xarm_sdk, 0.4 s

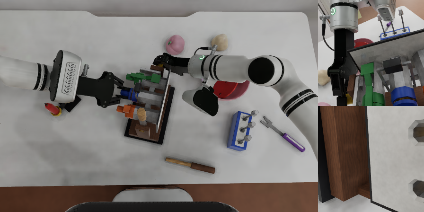R 462 -22 115, 37 62 -69, 17 69 70, 20. L 364 77 146, 6 -78 -62, -92 20 -34, 17. Camera 149 3 782, 27 -3 -96, -1 -100 3
right.set_servo_cartesian([462.4, -22.0, 115.0, 134.5, 8.8, 157.5])
right.set_gripper_position(292)
left.set_servo_cartesian([363.9, 76.8, 146.0, -151.0, -44.8, -123.7])
left.set_gripper_position(246)

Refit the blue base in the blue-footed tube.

right.set_servo_cartesian([460.2, -21.0, 114.1, 134.6, 8.5, 157.7])
right.set_gripper_position(0)
left.set_servo_cartesian([362.5, 72.2, 145.6, -151.1, -44.8, -123.6])
left.set_gripper_position(0)
